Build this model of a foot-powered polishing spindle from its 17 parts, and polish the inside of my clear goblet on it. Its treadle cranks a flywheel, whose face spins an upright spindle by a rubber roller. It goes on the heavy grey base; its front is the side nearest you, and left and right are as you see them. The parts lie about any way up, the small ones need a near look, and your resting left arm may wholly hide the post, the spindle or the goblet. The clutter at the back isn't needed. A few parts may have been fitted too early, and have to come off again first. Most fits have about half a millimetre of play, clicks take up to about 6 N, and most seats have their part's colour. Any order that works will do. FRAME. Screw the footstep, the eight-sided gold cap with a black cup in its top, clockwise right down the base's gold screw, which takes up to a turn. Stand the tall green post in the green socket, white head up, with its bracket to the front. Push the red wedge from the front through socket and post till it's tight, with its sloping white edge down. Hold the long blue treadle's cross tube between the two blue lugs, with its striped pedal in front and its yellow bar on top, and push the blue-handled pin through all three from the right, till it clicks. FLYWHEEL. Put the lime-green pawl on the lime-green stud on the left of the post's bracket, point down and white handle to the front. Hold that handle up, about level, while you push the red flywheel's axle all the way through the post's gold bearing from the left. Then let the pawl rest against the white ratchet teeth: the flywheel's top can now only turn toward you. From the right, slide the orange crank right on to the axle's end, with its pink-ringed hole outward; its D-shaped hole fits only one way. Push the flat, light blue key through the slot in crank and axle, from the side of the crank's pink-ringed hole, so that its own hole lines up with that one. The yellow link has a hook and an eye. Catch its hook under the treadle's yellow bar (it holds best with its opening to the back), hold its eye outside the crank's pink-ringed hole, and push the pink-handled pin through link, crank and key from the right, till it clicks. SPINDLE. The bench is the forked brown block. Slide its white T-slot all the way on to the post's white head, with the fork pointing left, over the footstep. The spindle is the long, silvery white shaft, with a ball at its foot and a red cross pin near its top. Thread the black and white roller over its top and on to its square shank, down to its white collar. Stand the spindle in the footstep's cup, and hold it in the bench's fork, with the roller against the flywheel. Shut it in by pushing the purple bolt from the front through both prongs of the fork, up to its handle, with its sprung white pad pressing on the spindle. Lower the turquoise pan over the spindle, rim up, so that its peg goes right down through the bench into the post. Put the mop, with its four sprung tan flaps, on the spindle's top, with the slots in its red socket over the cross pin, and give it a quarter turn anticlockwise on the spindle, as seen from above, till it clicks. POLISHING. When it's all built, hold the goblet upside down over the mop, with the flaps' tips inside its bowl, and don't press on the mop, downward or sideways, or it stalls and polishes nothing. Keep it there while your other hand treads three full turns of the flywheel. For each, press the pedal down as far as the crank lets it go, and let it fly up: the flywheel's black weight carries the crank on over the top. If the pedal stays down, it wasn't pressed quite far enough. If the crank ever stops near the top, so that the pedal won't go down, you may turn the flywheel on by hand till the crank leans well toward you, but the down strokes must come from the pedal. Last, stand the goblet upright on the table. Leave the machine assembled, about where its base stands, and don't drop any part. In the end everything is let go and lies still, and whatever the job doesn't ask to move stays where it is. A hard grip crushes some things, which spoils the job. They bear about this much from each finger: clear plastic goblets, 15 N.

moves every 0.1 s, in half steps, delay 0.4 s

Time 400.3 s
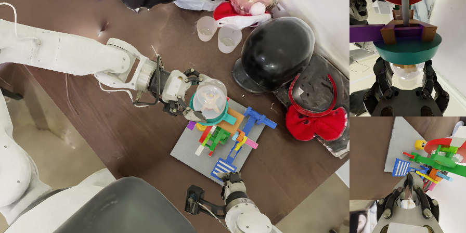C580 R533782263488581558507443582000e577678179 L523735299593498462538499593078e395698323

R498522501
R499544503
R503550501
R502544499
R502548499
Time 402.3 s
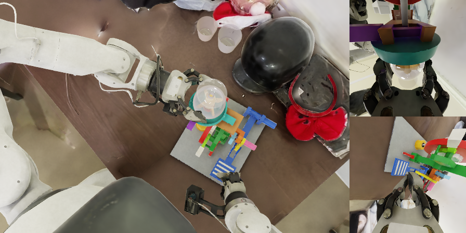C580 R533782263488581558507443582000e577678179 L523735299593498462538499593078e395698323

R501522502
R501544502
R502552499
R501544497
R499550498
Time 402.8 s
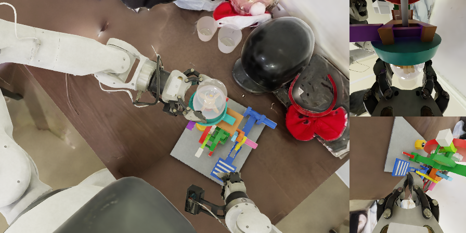C580 R533782263488581558508442581000e577679179 L523735299593498462538499593078e395698323

R498560497
R498566494
R500568493
R499570491
R497568492
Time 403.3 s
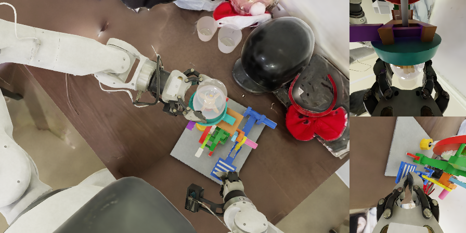C580 R533793264488580559508442581000e578686185 L523735299593498462538499593078e395698323

R499434491
R498302489
R501330516509498499500
R505434518509498496500
hold
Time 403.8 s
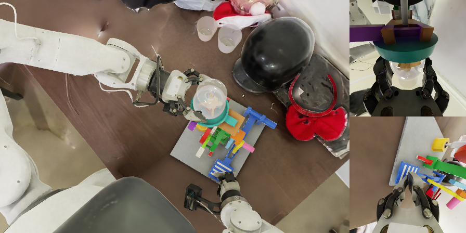C580 R533805262488581557508444582000e577693190 L523735299593498462538499593078e395698323

hold
hold
hold
hold
hold
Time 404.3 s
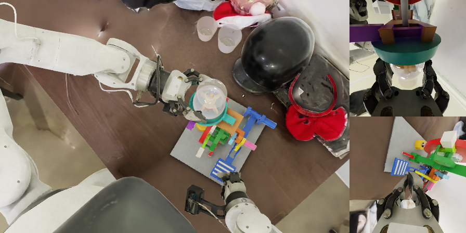C580 R533781263488581558507442581000e577678179 L523735299593498462538499593078e395698323

R473510506505510497500 L500476500
R447520511512522492500 L500450500
R436522504507514496500 L500448500
R435528503504514492500 L500446500
R437528513510522486500 L500440500
R438526505506512494500 L500450500
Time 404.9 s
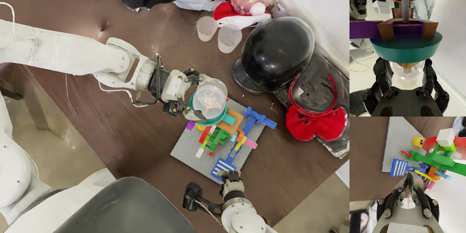C580 R532782265495579562511439579000e576681184 L523733300593499462538500593078e394697322

R451532509503512491500 L500458514513502501500
R467540519508520480500 L499460532522500504500
R471558522506520479500 L501458545529498505500
R493570522502520482500 L499474546533500507500
R502552518501514487500e442532553 L499484534524500503500
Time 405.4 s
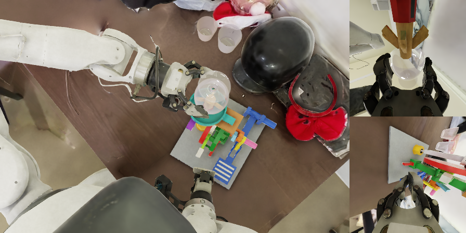C580 R519788266513574566517433572000e570695207 L523721300592499462538498592078e390693321

R513550513499512491500e453518538 L499486527519498504500
R528554517501514490500 L497492524524498508500
R536560515501516490500 L498486526525498505500
R519536507499510496500 L496486527530500506500
R504512502e486498512 L493490529537500509500
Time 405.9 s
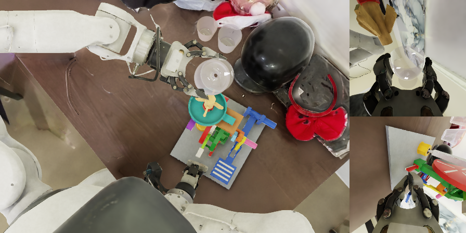C580 R517801271536568564518428567000e556709225 L523715309592513463539480590078e387690319

Re486486514 L491486530539498508500
L492486527536500507500
L490488521536502507500
L490492521539500508500
L488494518539500505500
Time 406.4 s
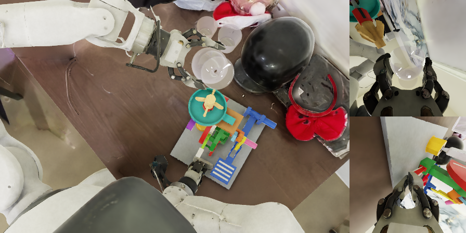C580 R522810273544566561520427565000e550714228 L521714315591530470541459581078e386687319

Re491490508 L488492515538502503500
Re489488509 L486496514538502506500
L484496513539502505500
L485500510538502503500
L485502510537504502500
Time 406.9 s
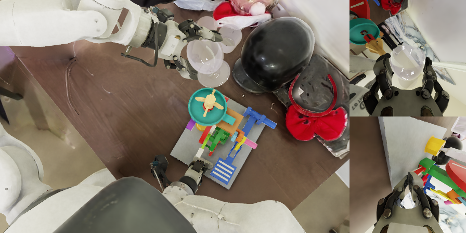C580 R522810274544566561520427565000e549713229 L518713321588544482545436563078e384686317

L484504508537504502500
L483504507537504502500
L483506507538504499500
L483510507538506499500
L481514503535506498500
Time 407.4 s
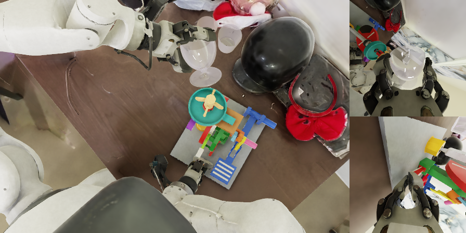C580 R522810274544566561519427565000e548712230 L514714325586551497549420536078e381686316

L479518502535506498500
L479520502537506497500
L481522501536508496500
L480526499534508497500
L480530499534508497500
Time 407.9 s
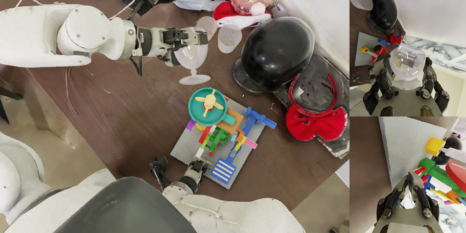C580 R522810274544566561519427565000e548711231 L510716328586549512549413503078e376688312

L481532496533508495500
Re494492506 L479534497533508495500
Re494492506 L479538497534510494500
L477540498533510492500
L476546497532510493500
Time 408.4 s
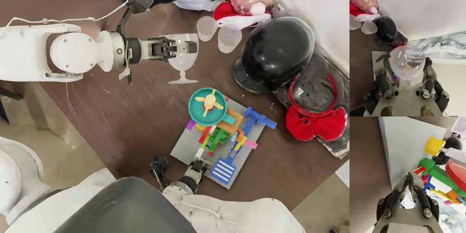C580 R522810274544566561519427565000e548711231 L506720329589540521545415472078e370691308

L479548497532510493500
L480552499532510493500
L477558498531510492500
L479562497529512493500
L482568495530514495500
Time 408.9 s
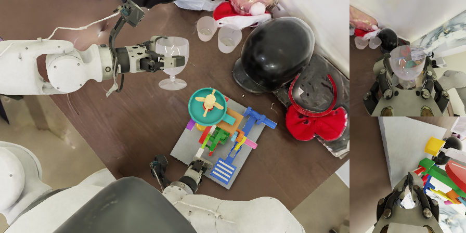C580 R522809274544566561519427565000e547711231 L501728329594524523533429438078e365693302

L484570494532514493500
L483578492530514495500
L484582491528514496500
L487582492528512496500
L493560493518508498500
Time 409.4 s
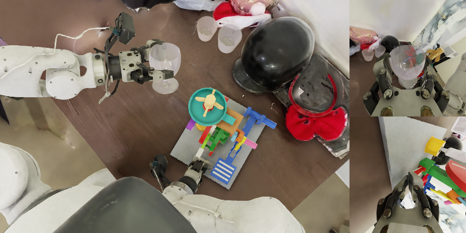C580 R522810274544566561519427565000e547711231 L497741327598509517519450415078e368694305

L494562492516510499500
L496566491522512497500
L495578489522510500500
L497576488519510499500
L501578487517510501500e567536525
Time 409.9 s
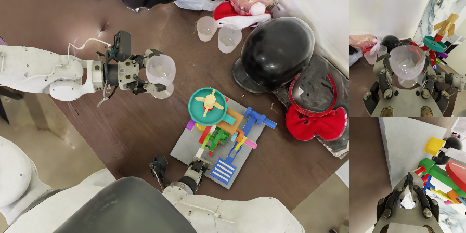C580 R522810274544566561519427565000e547710231 L494757325600501507507471404078e379697314

L501576487517508501500e564538520
L501552490513508501500
L499544491508506502500
L501540494507504500500
L504538492506504501500
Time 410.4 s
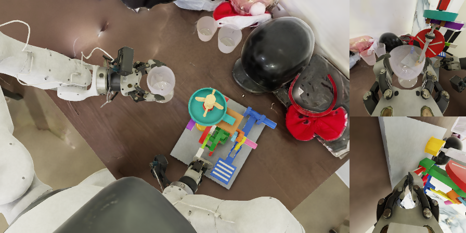C580 R522810274544566561519427565000e547710231 L494774323600498498498490401078e393705321

L504528495506502501500
L502520496506502501500
L502518496
L502514496503502501500
L502514496
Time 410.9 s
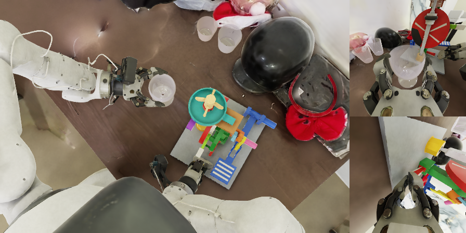C580 R522810274544566561519427565000e547710231 L494785321600499494494497400078e402712322

L503512498503502498500
L503512498
L502510499e497512495
L502504499e492508496
hold
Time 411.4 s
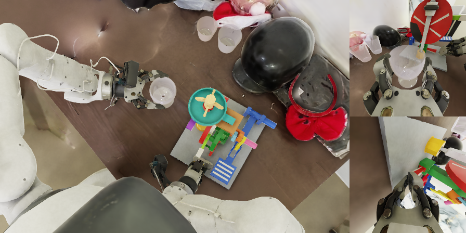C580 R522810274544566561519427565000e547710231 L495789320600500492492500400078e404715322

hold
hold
hold
L497506499503500501500
L497514499
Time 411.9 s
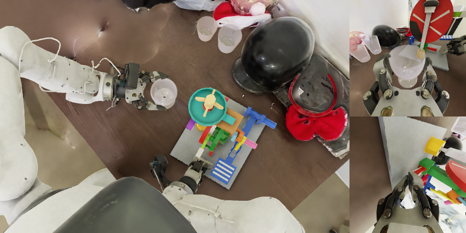C580 R522810274544566561519427565000e547710231 L495791319600500492492500400078e404717321

L499516498
L501512497
L502510499
L502510499
L502506499
hold
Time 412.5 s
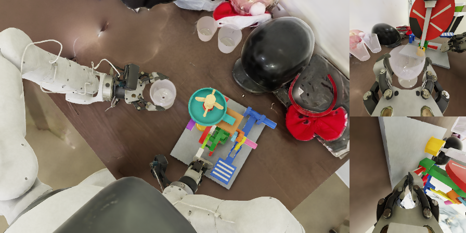C580 R522810274544566561519427565000e547710231 L494793319600500492492502400078e405719321

hold
hold
L502500499500502500514
L502500499500502500511
L500500500500500500506
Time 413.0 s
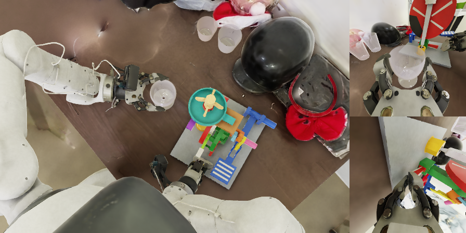C580 R522810274544566561519427565000e547710231 L495795319600500492492502400078e406720321

hold
hold
hold
hold
hold
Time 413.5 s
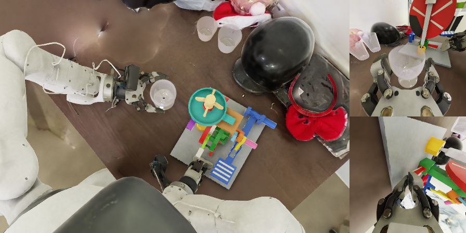C580 R522810274544566561519427565000e547710231 L495795319600500491491502400089e406720321

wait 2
R503500505 L477500501500500500511
R506500508 L457500504500500500511
R508500509 L457502504500500500507
R506498508 L465502502
R504498507 L471502503
R503498505 L472504504
R502500503 L478502503e473500492
R502500503 L481502501e473502492
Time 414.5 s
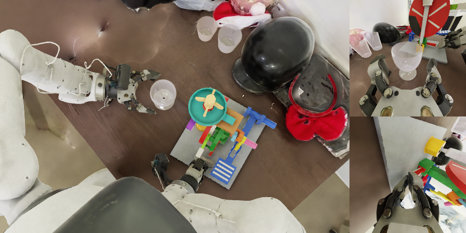C580 R523810275544566561519427565000e548710231 L488794320600499491491502400099e403719320

R502500503 L483500504
L489502502
R502498503 L496500501
R503498505
R504498507
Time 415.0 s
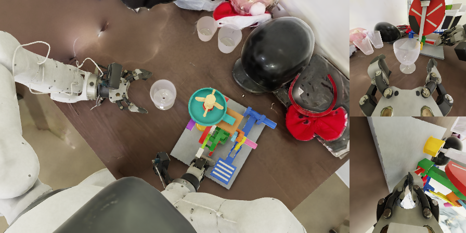C580 R524810276544566561519427565000e548710231 L483795320600500491491502400099e399719319

R503500508 Le486502493
R503500508 Le484504494
R506498508
R504498507
R504498507
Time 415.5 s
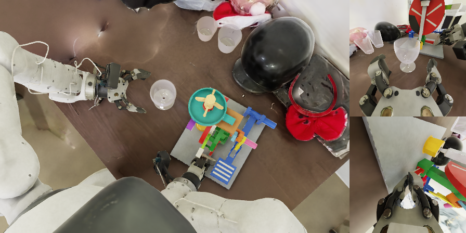C580 R524810276544566561519427565000e548710231 L482795320600500491491502400099e398719319

R504498507
R504498507
R504498507
R504498507
R504498507
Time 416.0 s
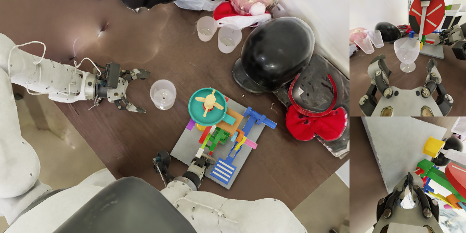C580 R524810277544566561519427566000e549710231 L482795320600499491491502400099e397720318

R504496507
R504496507
R504498507
R504498507
R504496507
R503496505
R504496507
R506496508
R506498508
R506496508
R506496508
R506496508
R506496508
R506496508
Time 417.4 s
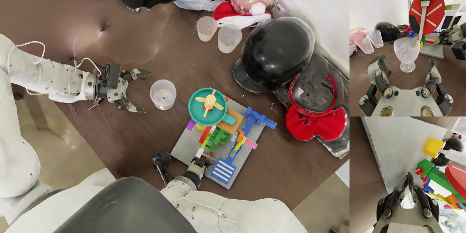C580 R524810277544567560519427566000e549710231 L482795320600500491491502400099e396720318

R506496508
R506496508
R506496508
R507496507
R507496507
R504496507
R504496507
R504496507
R504496507
R499496496
R494496487
R491498482
R490502485
R491502487
R490502485
R489502483
R489504483
R489504483
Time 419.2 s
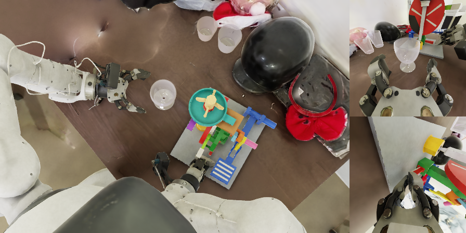C580 R523809275545565561519426565000e548710231 L482795320600500491491502400099e396720318

R490502485
R492502491
R494502494
R497502495
R497502495
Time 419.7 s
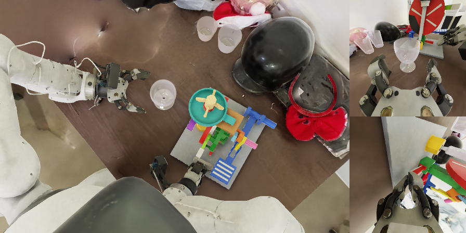C580 R522809272545565561519426565000e547710232 L482795320600500491491502400099e396720318

R497502495
R497502495
R498502497
hold
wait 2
R490488507
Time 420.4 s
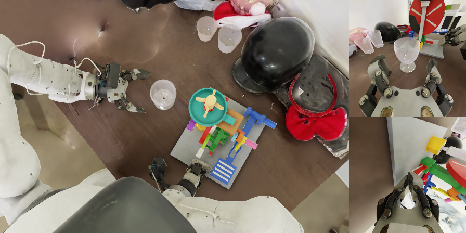C580 R521809272544566561519426565000e547711232 L482795320600500491491502400099e396720318

R480476513
R478472517500498500522
R484476515500500500522
R492486510500500500516
R497492507
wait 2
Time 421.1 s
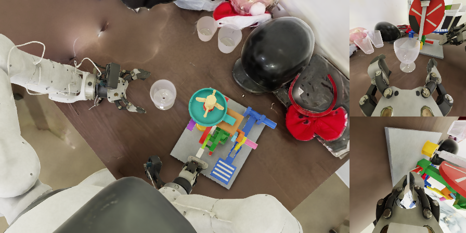C580 R518806273544566561519427566012e545709233 L482795320600500491491502400099e396720318

hold
hold
hold
hold
hold
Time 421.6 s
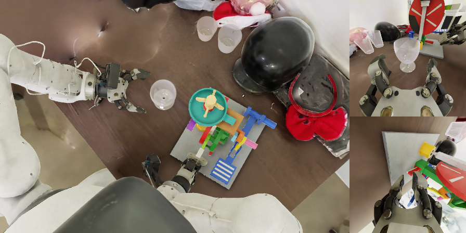C580 R517805274544566561519427566021e545708233 L482795320600500491491502400099e396720318

hold
hold
hold
hold
hold
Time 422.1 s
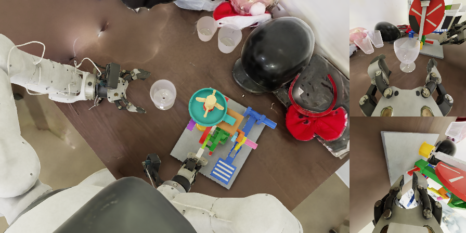C580 R517804274544566561519427566021e545708233 L482795320600500491491502400099e396720318

hold
hold
hold
hold
hold
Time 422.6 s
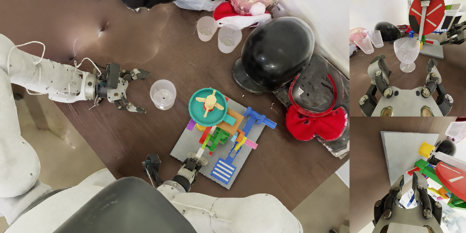C580 R517804274544566561519427566021e545708233 L482795320600500491491502400099e396720318

done
